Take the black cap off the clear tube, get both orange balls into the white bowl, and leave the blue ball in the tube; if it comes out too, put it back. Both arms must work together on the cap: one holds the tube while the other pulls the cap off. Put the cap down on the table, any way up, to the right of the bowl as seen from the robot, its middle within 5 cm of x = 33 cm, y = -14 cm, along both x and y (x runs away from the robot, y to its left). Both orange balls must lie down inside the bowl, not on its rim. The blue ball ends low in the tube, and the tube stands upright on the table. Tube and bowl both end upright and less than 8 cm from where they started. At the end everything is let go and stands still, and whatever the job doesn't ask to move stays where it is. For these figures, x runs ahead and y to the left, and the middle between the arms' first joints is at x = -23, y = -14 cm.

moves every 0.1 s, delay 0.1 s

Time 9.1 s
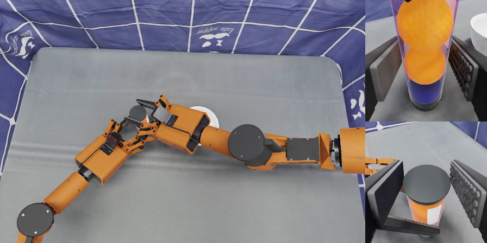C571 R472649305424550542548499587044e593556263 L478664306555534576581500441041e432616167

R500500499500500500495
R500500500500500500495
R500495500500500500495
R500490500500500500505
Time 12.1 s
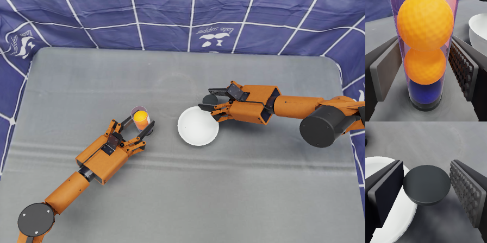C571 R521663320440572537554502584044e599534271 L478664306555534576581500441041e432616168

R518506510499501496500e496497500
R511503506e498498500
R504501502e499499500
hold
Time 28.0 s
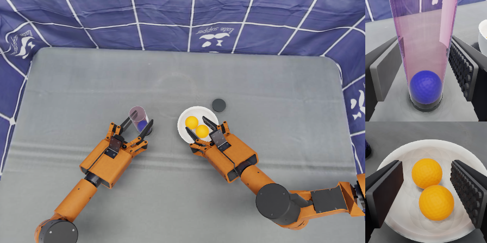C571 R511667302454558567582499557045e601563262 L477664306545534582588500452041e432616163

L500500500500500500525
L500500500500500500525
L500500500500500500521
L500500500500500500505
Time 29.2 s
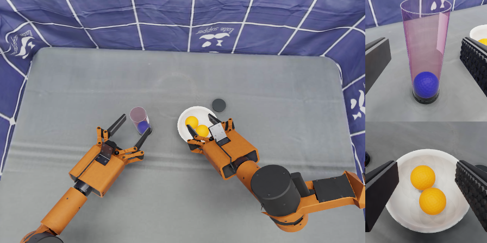C571 R513657301467569565589499545061e600555265 L474656300546533582587500451064e433614155

R508469489490511497500 L486472474e493491471
R505482494495506498500 L492486485e492495484
R501496499 L498498496
hold
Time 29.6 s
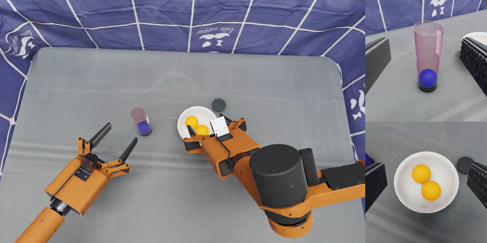C571 R515648297478576561594500535071e600548267 L469647292545534583588500452064e432612146

hold
hold
hold
hold
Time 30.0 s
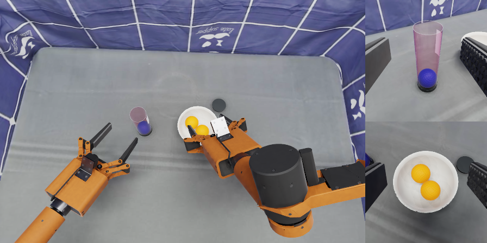C571 R515648297478576561594500535071e600548267 L469647292545534583588500452064e432612146

hold
hold
hold
hold
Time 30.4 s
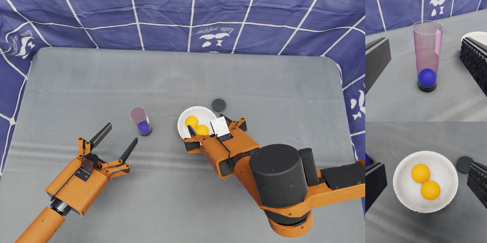C571 R515648297478576561594500535071e600548267 L469647292545534582588500452064e432612146

hold
hold
hold
hold
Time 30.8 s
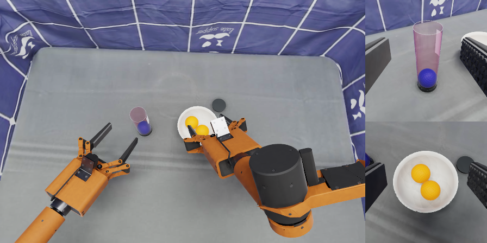C571 R515648297478576561594500535071e600548267 L469647292545534582588500452064e432612146

done
